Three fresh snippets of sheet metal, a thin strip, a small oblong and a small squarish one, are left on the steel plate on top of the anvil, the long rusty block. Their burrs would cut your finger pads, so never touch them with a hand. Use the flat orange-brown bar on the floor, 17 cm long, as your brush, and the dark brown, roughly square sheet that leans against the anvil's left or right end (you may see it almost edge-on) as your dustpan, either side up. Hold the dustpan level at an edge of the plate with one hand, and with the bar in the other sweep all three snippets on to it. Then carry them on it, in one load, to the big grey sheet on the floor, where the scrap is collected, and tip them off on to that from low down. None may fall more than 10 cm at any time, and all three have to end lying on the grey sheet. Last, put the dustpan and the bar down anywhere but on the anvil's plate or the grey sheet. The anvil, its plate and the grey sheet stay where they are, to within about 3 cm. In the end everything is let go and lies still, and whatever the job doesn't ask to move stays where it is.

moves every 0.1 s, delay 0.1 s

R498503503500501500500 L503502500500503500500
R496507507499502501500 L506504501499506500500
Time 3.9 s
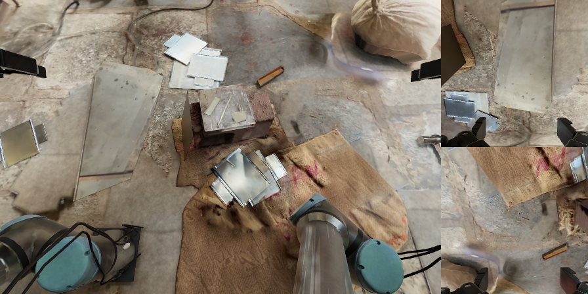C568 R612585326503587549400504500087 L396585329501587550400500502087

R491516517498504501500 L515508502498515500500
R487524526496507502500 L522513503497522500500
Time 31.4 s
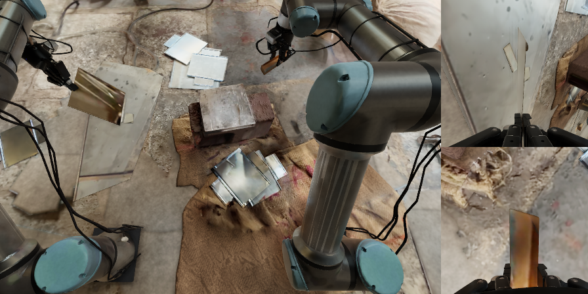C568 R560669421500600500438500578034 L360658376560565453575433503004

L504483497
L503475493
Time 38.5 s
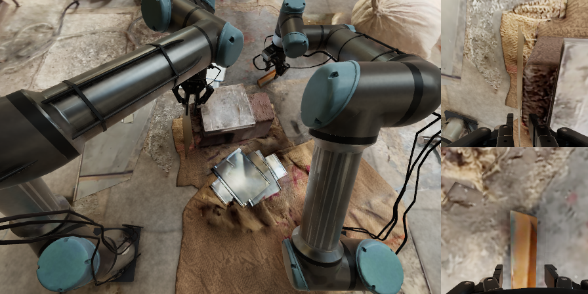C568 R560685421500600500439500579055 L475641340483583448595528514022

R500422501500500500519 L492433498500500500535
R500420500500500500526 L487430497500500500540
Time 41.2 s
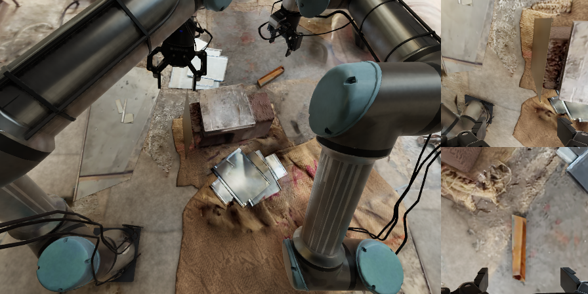C568 R560654421500600500439500579088 L470614338483583447595528514087

hold
hold
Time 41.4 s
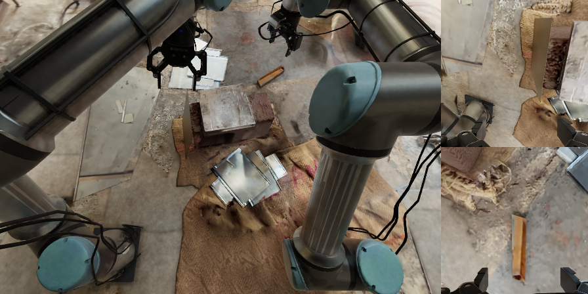C568 R560654421500600500439500579088 L470614338483583447595528514087

done
